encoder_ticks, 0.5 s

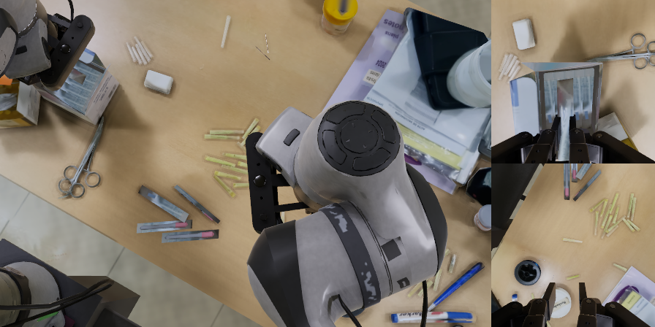R joints -90 27 127 -135 -24 115 -73, 386 -68 293, 0 0 -100, 84 55 0, 30. L joints -19 -11 38 -152 12 143 98, 402 433 158, 1 1 -100, -100 -1 -1, 12. Camera 240 -39 1095, 18 10 -98, 48 -87 0
1018,2361,3493,511,1770,3360,1215,30,1831,1924,2480,324,2180,3674,3164,12

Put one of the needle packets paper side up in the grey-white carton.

1018,2361,3493,510,1770,3360,1214,30,1796,2025,2499,337,2079,3747,3232,0
